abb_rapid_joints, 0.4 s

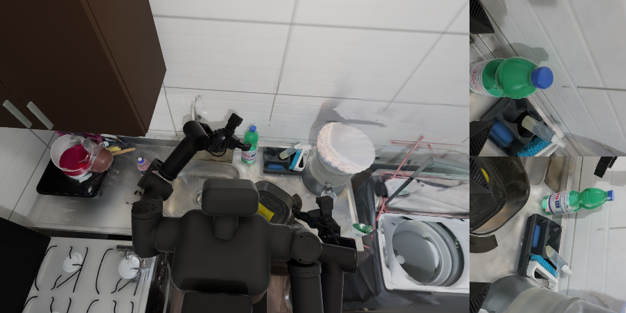R joints 58 -7 -45 -159 -27 42 33, 267 -326 371, 78 23 -58, 27 -96 -2, 103. L joints -49 17 -36 -101 66 76 26, 563 -40 390, 55 -46 -69, -64 -77 0, 103. Camera -188 -29 1452, 52 2 -85, 7 -100 2
T_ROB_R: MoveAbsJ [58.4,-7.1,-45.4,-158.8,-27.3,42.4,33.0], vmax, fine, tool0;
T_ROB_R: g_MoveTo 103.0;
T_ROB_L: MoveAbsJ [-49.4,17.4,-36.0,-101.2,65.7,76.0,26.4], vmax, fine, tool0;
T_ROB_L: g_MoveTo 103.0;

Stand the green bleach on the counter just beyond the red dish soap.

T_ROB_L: MoveAbsJ [-51.3,10.0,-43.8,-83.4,46.3,63.1,10.7], vmax, fine, tool0;
T_ROB_L: g_MoveTo 102.8;
